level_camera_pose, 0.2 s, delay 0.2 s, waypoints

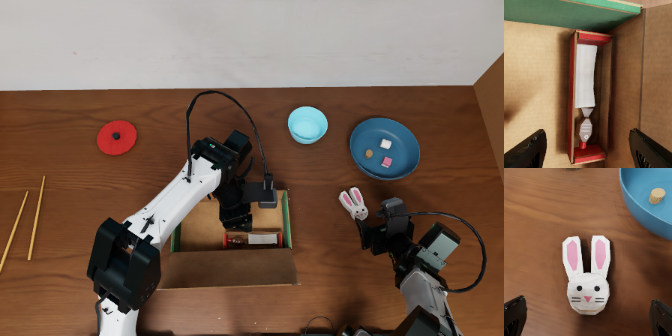R 316 820 229, -24 58 78, 96 0 29, 80. L -5 786 214, 36 88 -31, 5 -35 -94, 54. Camera 896, 1 91 41, 100 -1 0
R579705307476558578596500529080 L499697303536588469505465406054

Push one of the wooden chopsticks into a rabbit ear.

R579705307476558578595500530080 L478692321536592482527472408046
